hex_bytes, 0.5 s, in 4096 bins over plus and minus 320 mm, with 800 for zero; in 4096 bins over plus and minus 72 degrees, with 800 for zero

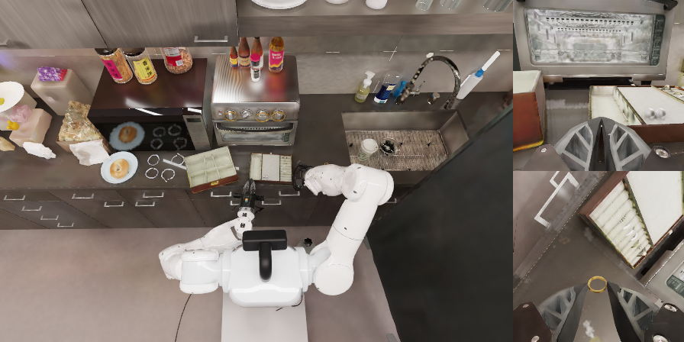R 216 1179 618, -9 80 59, -64 -51 58, 21. L -36 1224 589, 12 6 99, 99 0 -12, 0. Camera 1253, -1 88 47, 100 1 0

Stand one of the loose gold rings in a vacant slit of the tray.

98C8E18358F6884348CC2800800800800800800FFF
